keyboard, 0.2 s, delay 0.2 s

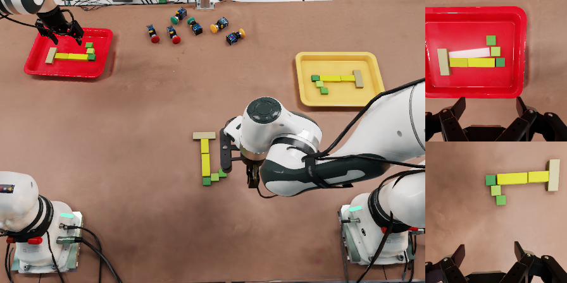R 105 887 302, 0 100 -2, -3 2 100, 87. L -550 862 794, 0 100 -1, 100 0 -7, 88. Camera 1016, -1 91 41, 100 1 0

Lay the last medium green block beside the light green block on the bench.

R> d1 r1
